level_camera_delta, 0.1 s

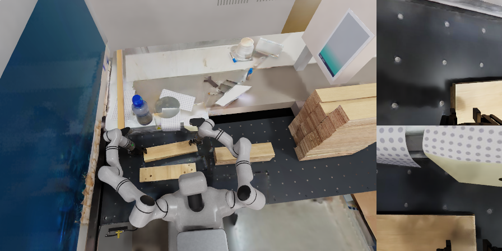R 16 1236 542, -21 97 10, 96 19 20, 51. L -337 1237 475, 29 96 5, 94 -30 18, 32. Camera 1288, -2 87 49, 100 2 0

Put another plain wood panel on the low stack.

R500504499500500500498 L500504500500500500499
